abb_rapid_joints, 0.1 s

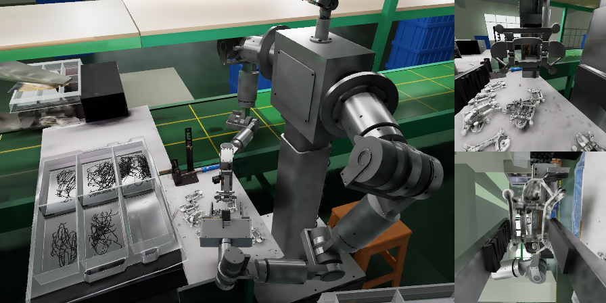R joints 96 -89 -116 -81 85 27 3, 297 82 171, 35 94 0, 0 0 -100, 39. L joints 70 92 -94 -82 -81 98 76, 309 114 146, -35 -94 0, -94 35 1, 96. Camera 608 947 985, -28 -78 -56, -94 34 0
T_ROB_R: MoveAbsJ [96.2,-89.3,-116.1,-81.5,85.0,26.9,3.3], vmax, fine, tool0;
T_ROB_R: g_MoveTo 39.0;
T_ROB_L: MoveAbsJ [69.8,92.2,-94.2,-81.6,-81.1,98.4,76.4], vmax, fine, tool0;
T_ROB_L: g_MoveTo 95.8;

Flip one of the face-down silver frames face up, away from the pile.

T_ROB_R: g_MoveTo 26.0;
T_ROB_L: MoveAbsJ [69.8,92.6,-94.0,-82.0,-80.8,98.3,76.1], vmax, fine, tool0;
T_ROB_L: g_MoveTo 96.0;
